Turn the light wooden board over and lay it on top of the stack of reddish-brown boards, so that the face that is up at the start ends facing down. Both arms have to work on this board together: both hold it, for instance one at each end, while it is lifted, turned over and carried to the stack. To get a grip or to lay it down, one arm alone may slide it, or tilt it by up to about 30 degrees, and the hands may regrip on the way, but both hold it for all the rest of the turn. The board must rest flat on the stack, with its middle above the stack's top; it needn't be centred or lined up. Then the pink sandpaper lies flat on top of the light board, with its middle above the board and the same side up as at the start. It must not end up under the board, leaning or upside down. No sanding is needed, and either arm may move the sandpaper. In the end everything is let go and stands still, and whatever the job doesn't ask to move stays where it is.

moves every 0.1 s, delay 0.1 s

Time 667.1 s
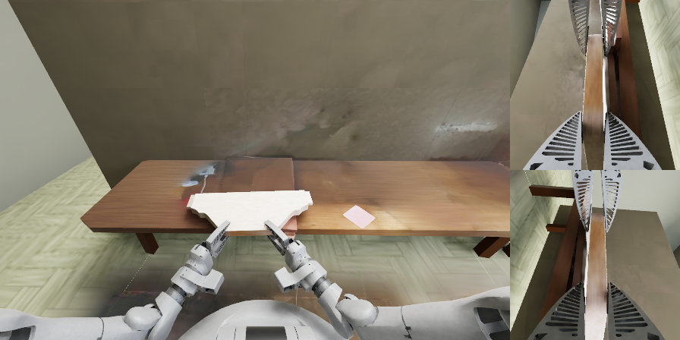C536 R512654374443501582494400497039e606591266 L478655373548494587505600504038e410583276 E500536

R500504498502500500490 L501507494
R500502500e493509489 L501504498
R500503500e493509487 L500505499e503508489
R500504496 L500505498e501509486
R499504495 L499507494
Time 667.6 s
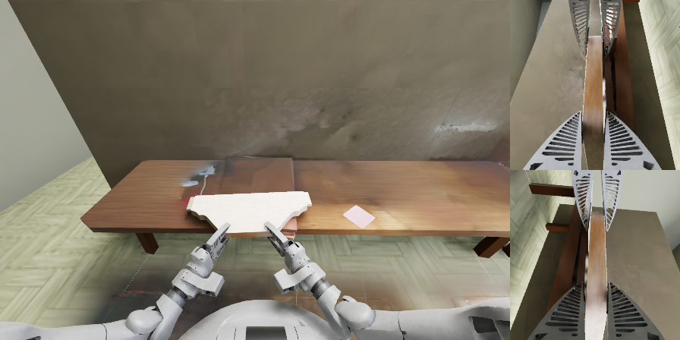C536 R512656374443499582494400495039e603594263 L478657373548492587505600506038e412586273 E500536

R500504497 L500506496
R499503498 L500503498
R499502498e499503493 L500502498e500503494
R499502498e499503493 L500502498e500503494
R500502496 L501503496
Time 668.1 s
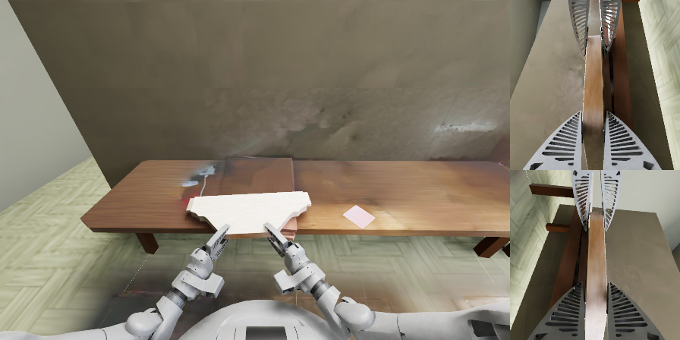C536 R512656374443499582494400495039e603595262 L478658373548492587506600506038e412588271 E500536

R500501497 L501502498
R500501498
hold
hold
hold
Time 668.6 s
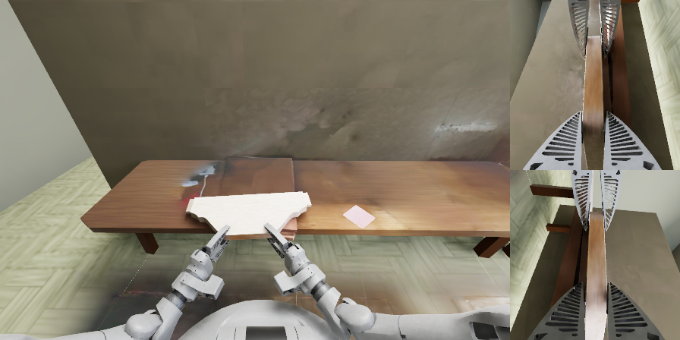C536 R512657373443499582494400495039e603596261 L478658372548492587505600506038e412588270 E500536

hold
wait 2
R500500500500499500520 L500500500500500500521
R500500500500499500520 L500500500500500500521
R500499500501500500519 L500499501500500500520
R501498501 L499497501
